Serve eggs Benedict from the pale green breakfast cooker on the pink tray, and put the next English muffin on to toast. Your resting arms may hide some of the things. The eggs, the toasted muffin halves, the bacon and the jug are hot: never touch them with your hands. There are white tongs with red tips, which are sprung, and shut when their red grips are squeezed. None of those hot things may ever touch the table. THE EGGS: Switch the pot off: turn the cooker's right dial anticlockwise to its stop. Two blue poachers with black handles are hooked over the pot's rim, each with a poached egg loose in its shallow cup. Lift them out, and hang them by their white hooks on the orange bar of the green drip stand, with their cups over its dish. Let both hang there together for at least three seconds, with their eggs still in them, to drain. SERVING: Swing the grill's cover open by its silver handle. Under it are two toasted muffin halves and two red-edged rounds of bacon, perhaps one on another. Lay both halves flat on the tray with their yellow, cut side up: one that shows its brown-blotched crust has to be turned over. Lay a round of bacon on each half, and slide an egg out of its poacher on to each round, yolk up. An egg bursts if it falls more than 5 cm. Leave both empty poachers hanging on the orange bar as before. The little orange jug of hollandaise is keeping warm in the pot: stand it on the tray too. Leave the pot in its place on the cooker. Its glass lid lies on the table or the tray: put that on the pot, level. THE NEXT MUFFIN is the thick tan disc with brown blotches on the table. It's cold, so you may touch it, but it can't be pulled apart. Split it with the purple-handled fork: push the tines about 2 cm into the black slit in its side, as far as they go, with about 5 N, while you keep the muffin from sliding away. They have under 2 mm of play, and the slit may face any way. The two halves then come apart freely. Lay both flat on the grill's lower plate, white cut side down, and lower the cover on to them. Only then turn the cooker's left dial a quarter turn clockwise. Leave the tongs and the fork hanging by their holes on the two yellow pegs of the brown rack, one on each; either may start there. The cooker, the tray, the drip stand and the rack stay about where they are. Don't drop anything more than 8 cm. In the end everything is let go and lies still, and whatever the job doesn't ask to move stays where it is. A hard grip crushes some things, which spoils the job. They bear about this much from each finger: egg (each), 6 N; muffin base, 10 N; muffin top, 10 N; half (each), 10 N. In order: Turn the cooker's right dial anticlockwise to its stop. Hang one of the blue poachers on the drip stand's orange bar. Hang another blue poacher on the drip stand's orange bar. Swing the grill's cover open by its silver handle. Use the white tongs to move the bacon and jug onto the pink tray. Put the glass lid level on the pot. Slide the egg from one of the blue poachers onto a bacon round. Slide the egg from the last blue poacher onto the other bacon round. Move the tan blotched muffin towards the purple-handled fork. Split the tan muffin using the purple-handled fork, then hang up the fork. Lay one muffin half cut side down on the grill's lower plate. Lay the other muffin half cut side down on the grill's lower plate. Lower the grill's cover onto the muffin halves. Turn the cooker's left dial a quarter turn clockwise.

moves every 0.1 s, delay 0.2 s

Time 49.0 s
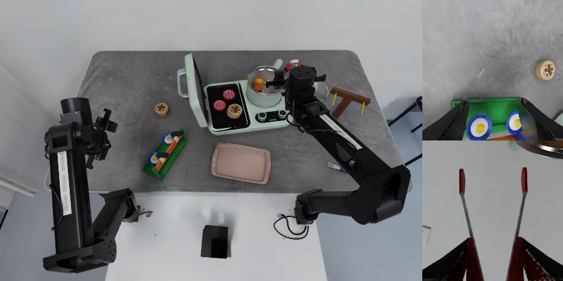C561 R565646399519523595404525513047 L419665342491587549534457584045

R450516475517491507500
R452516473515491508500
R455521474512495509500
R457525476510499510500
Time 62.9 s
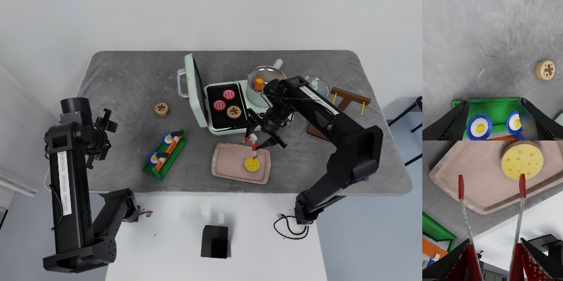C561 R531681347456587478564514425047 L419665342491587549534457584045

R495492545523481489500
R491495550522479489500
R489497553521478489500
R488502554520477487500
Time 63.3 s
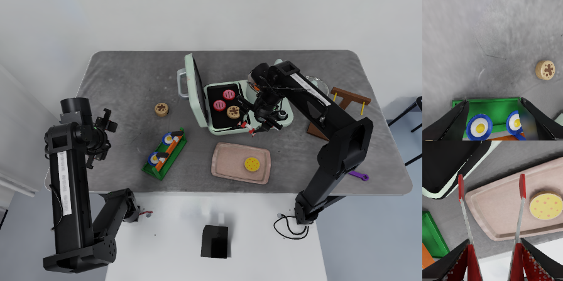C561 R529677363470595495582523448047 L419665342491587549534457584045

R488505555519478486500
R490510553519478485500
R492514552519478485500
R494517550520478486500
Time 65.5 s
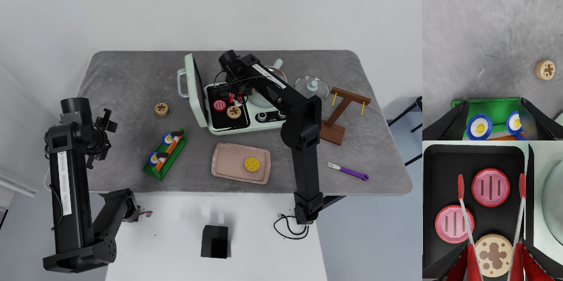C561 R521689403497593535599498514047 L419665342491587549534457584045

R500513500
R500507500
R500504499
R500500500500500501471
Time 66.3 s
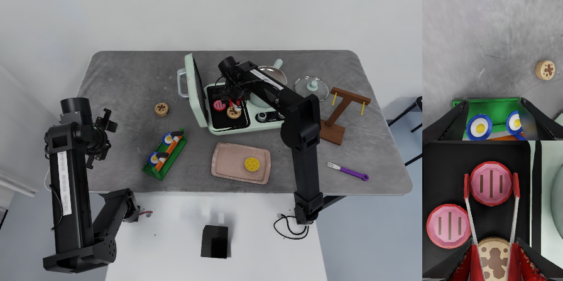C561 R521695403497594535599498514040 L419665342491587549534457584045

R500494499
R501487499
R500483499
R500484499
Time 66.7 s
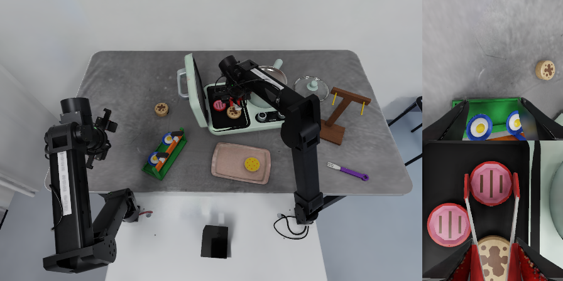C561 R521693403497594534599498514040 L419665342491587549534457584045

R500491499
R500498499
R500502499
hold
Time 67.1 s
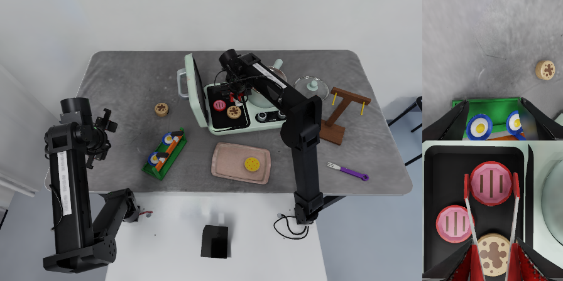C561 R521688403496594534599499514040 L419665342491587549534457584045

hold
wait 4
R506497486
R511495471500501500490
R514490457
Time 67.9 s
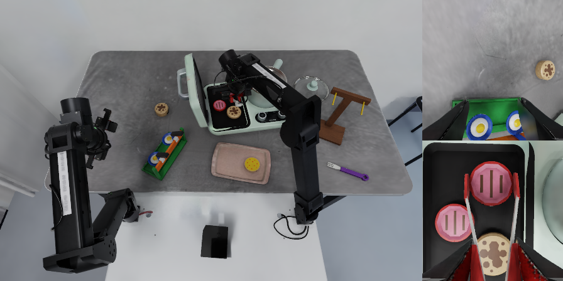C561 R522689401497594533599498515040 L419665342491587549534457584045

R513489453502503501490
R514492447502504501490
R515495444501504501490
R516498444501504501490
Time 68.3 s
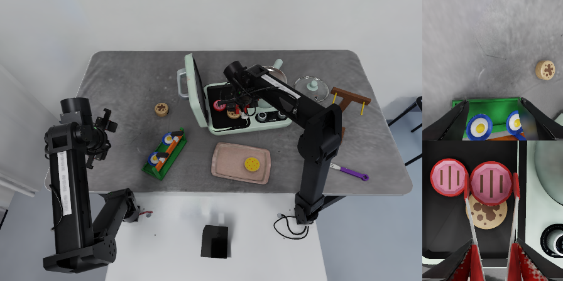C561 R526686382498594533599498514040 L419665342491587549534457584045

R517500444501504501490
R517503444
R518505444501502500490
R517509444501500500490
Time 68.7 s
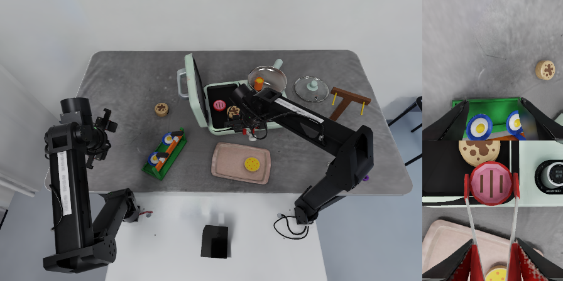C561 R531686362498594533599498512040 L419665342491587549534457584045

R516512443
R514514446500500500490
R514516449
R512515458500501500490
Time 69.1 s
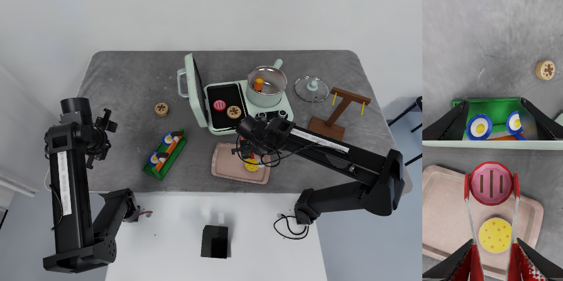C561 R536689340496594533599498515040 L419665342491587549534457584045

R511514466
R508507483502503500490
R506502495502503500490
R504499502502503500490
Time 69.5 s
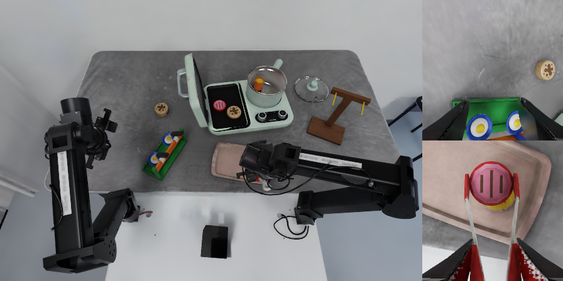C561 R539695323496595532599499517040 L419665342491587549534457584045

R503500502
R503500502
R503499502
R503499501
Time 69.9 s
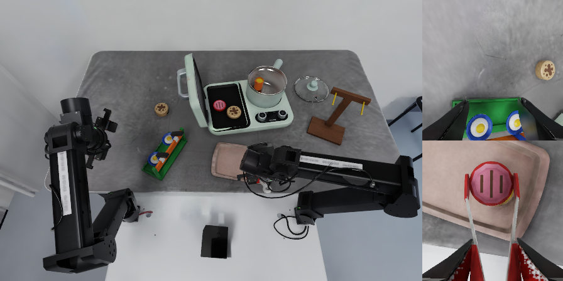C561 R539695323496594533599499515040 L419665342491587549534457584045

hold
hold
hold
hold
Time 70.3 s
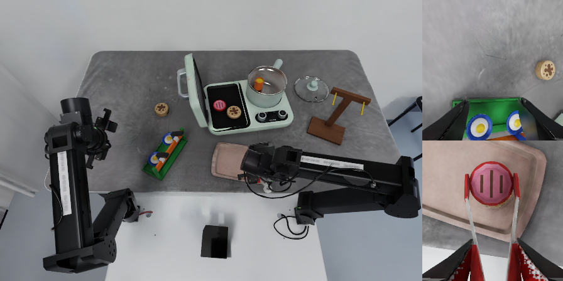C561 R540695323497594534599498514040 L419665342491587549534457584045

R501507500
R501513501
R500513501
R498511501
R498509501
R497507501
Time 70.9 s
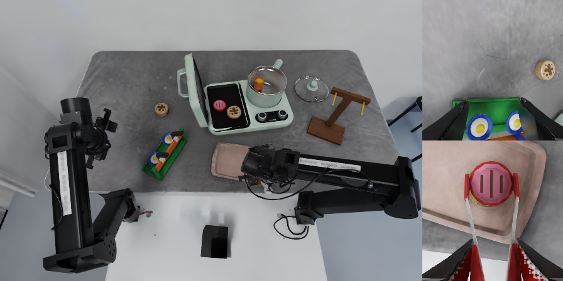C561 R541699323498594534599498513040 L419665342491587549534457584045

R497504500
R497501500
R498500500500499500514
R498500500500499500505
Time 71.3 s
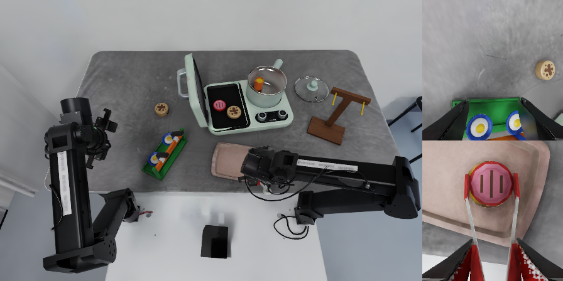C561 R541701324498594534599498513040 L419665342491587549534457584045

hold
R498499500
hold
hold
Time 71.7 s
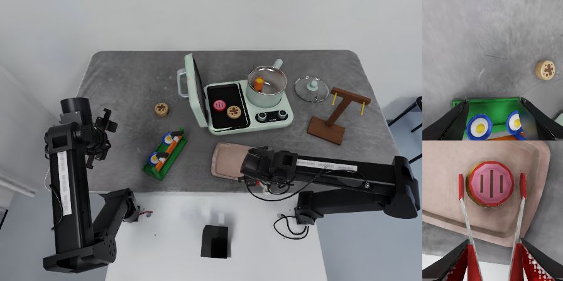C561 R541701324498594534599498513046 L419665342491587549534457584045

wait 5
R500491500
R500483500
R501479499
R503479499
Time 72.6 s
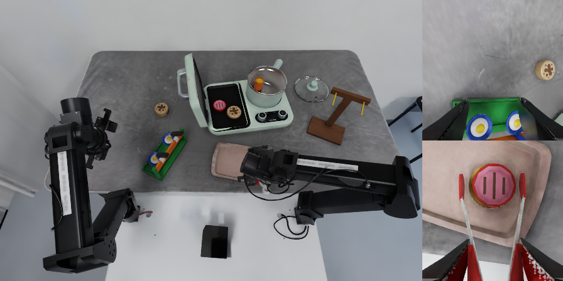C561 R540699324497594534599499514046 L419665342491587549534457584045

R503482509498507503491
R502484520496515507491
R501483529495521512494
R499481532494524514500
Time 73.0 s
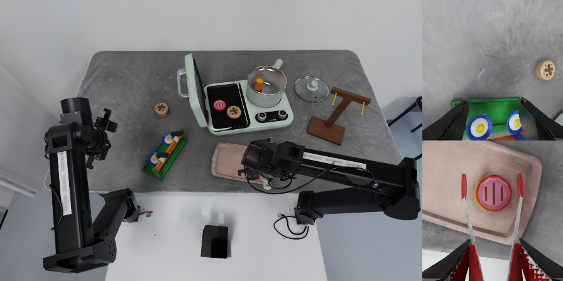C561 R540691327496594534600502508042 L419665342491587549534457584045

R498479534493526516500
R498478534493527517500
R499478534493527518500
R499478534493527519500
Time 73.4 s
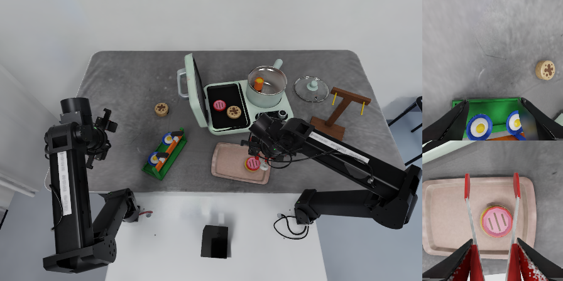C561 R541683340490595530595518476040 L419665342491587549534457584045

R500479534493527519500
R500479535493527519500
R501479536493527520500
R502479536493527520500
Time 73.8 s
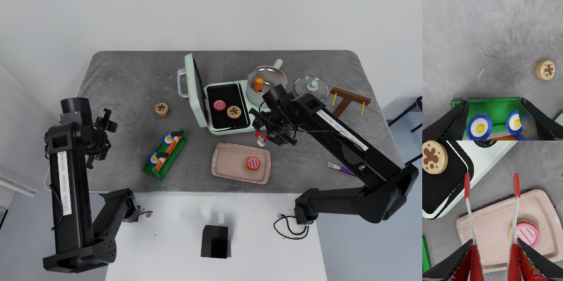C561 R541675354479593529575535443040 L419665342491587549534457584045

R502478537494527520500
R502479538494527520500
R502480540494527521500
R502480541493527521500
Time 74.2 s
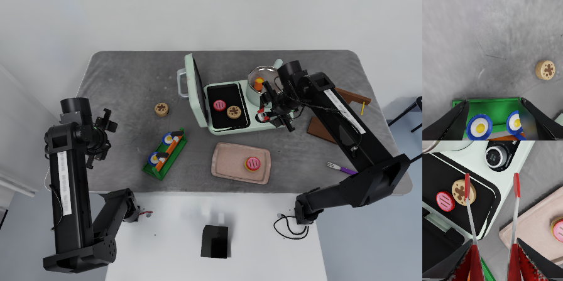C561 R543667368468589533541544420040 L419665342491587549534457584045

R502480541493527521500
R503481542493527521500
R503483542493528520500
R503484543493528520500
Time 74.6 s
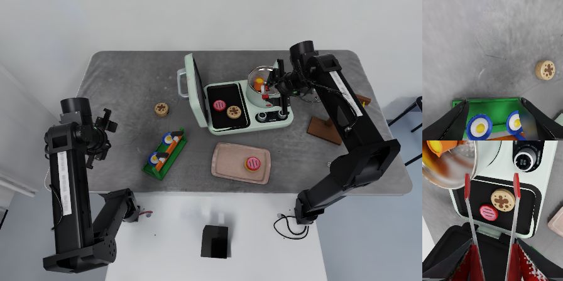C561 R546658386459582541495542410040 L419665342491587549534457584045

R503485543493528520500
R503486544492528521500
R503490545492528521500
R503492545492528521500
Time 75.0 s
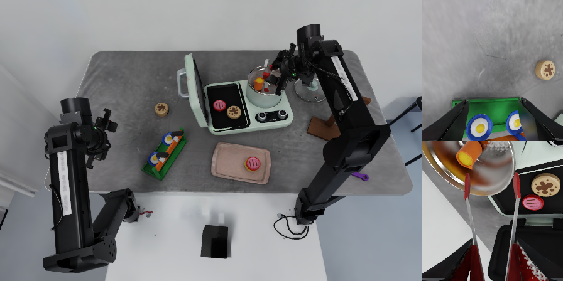C561 R548653401458576549460533415040 L419665342491587549534457584045

R503497545492528520500
R504500545492527520500
R505509538494523517500
R505516530495518514500
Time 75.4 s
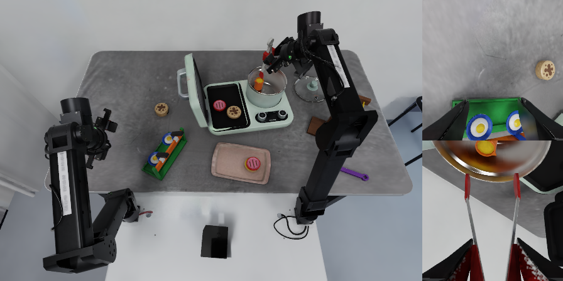C561 R550650420460570559424511436040 L419665342491587549534457584045

R502523518497511509500
R500530510498505506500
R500531505499502503500
R500526503
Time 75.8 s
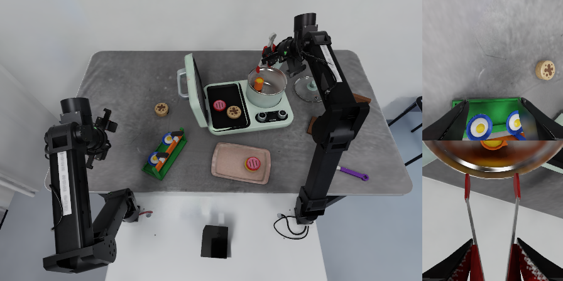C561 R551657427463569562414500449040 L419665342491587549534457584045

R500514503
R499504502
R499499502
hold
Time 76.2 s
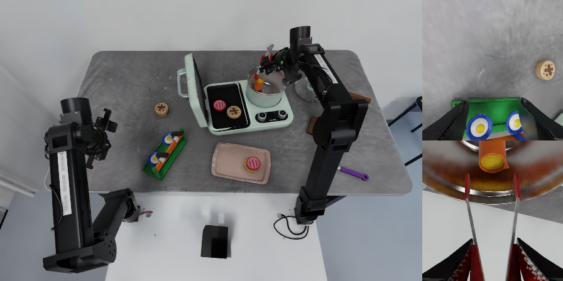C561 R551666428463568563414499450040 L419665342491587549534457584045

hold
hold
R500511500
R500520499500499502500
R499524499
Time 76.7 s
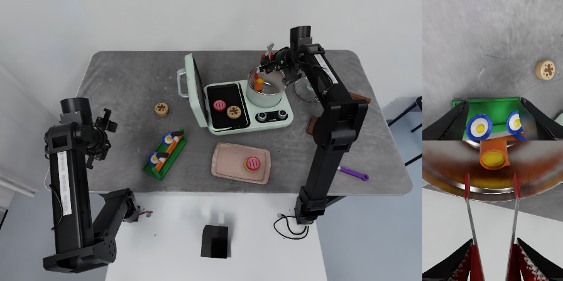C561 R551666428463568563413499450040 L419665342491587549534457584045

R499519500
R498514501502498502500
R499511501
R499506501
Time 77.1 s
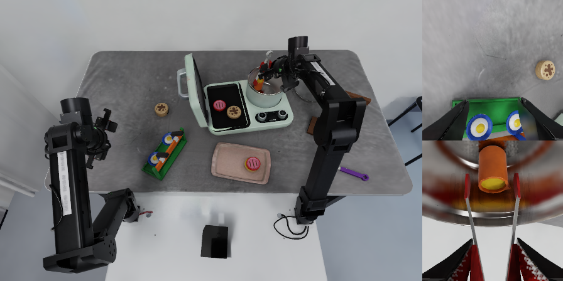C561 R552676427461568562414497449040 L419665342491587549534457584045

R499502500
R498501500500499500472
R498501499500499500472
R499501499500499500479
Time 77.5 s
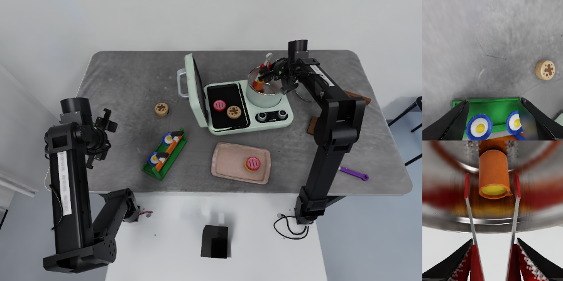C561 R552677428461567563414497449033 L419665342491587549534457584045

R499501499500499500479
R499500499500500500479
R499493499
R499485499
R499475499
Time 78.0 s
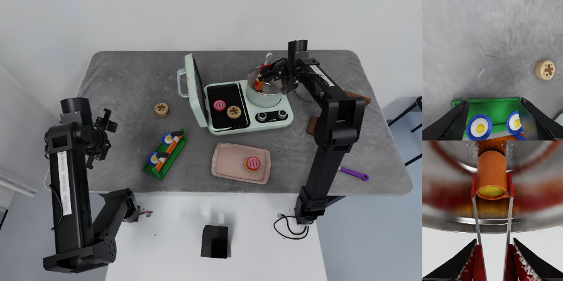C561 R552677428461567563414497449033 L419665342491587549534457584045

R500470499
R500469498
R500468498
R500469498
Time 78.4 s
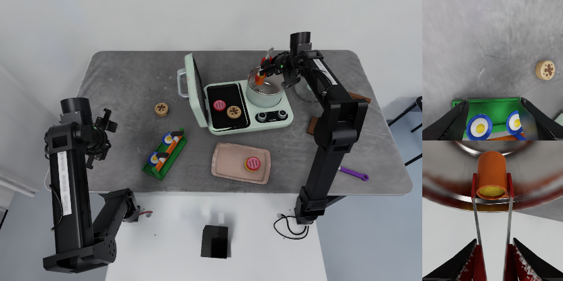C561 R551668428460567563414497449033 L419665342491587549534457584045

R500471498
R500476498
R500478498
R500488498
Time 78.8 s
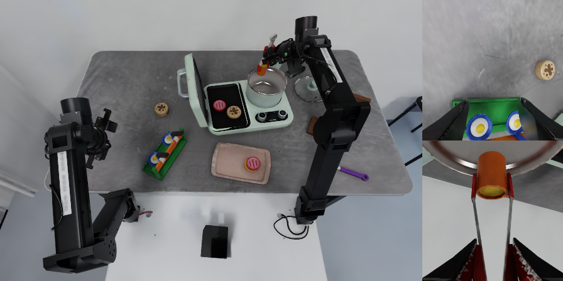C561 R551654428460566564414498449033 L419665342491587549534457584045

R500498498
R500503499
hold
hold
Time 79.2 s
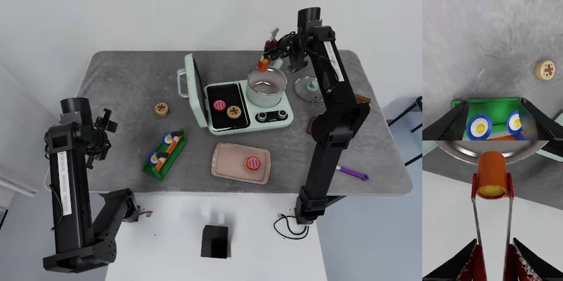C561 R551651428460567563414497449033 L419665342491587549534457584045

hold
R498499483500495500490
R495496467500490500490
R493491449501482500490
R494489440501477500490
R496498433500473500490
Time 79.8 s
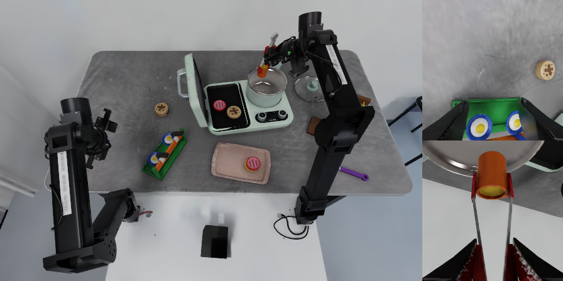C561 R550650417454567558420497440033 L419665342491587549534457584045

R497505431500470500490
R497515432500469500490
R496522434501468500490
R497531437501468500490
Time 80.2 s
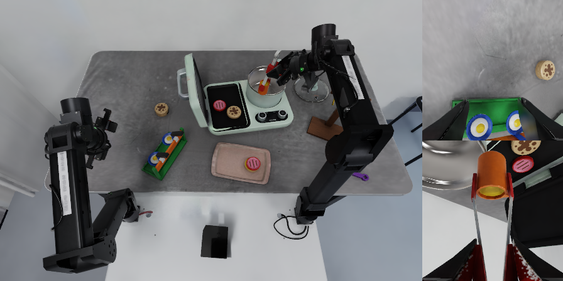C561 R549652392437568538445496417033 L419665342491587549534457584045

R499536439502469500490
R500538441502469501490
R501538442502469501490
R501535445501470501490
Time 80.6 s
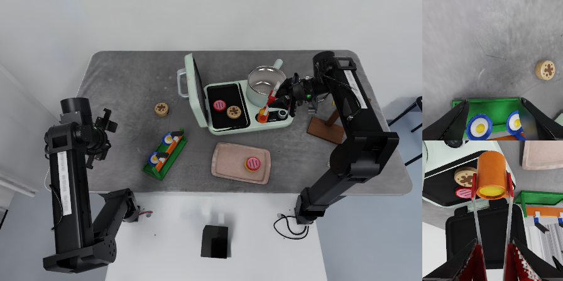C561 R548666370428568511480495402033 L419665342491587549534457584045

R501533448501472501490
R501530462501480501490
R501528474501486501490
R501524487501493501490
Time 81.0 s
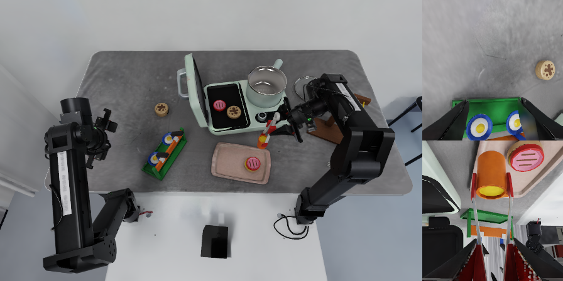C561 R548679352427567487513495401033 L419665342491587549534457584045

R500521494501497500490
R500515498
R500511499
R500506498
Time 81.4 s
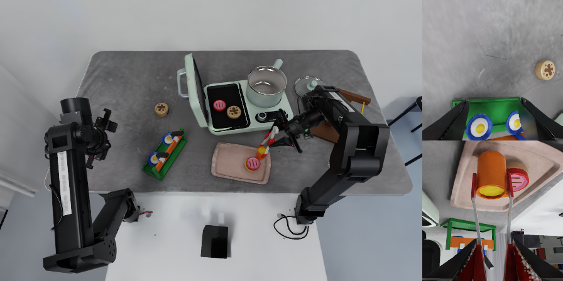C561 R548688349428567484519497402033 L419665342491587549534457584045

R500502497
R500501497499500500514
R500501498499500500512
R500500498499500500509
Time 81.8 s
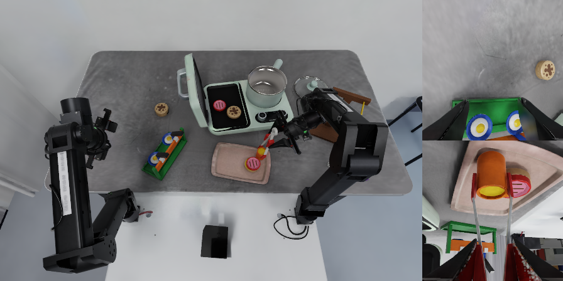C561 R548689349427567484519497402034 L419665342491587549534457584045

R500499497
R500499497
R500499497
hold
